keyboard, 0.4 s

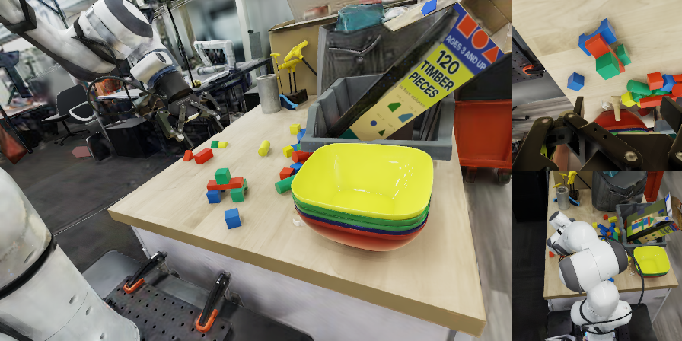R -157 207 571, 40 85 -34, 68 -3 73, 88. Camera 356, -9 48 87, 98 19 0

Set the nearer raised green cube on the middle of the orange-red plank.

> x1
